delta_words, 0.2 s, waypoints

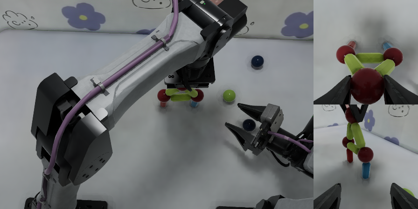R 186 631 188, -81 12 58, 58 0 82, 55. L 52 571 253, -6 100 6, 100 6 4, 34. Camera 721, -2 94 33, 100 2 0

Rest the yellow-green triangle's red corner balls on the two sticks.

R right 0 tipaway 0 open 1 L left 2 up 3 near 2 tipaway 0 close 34
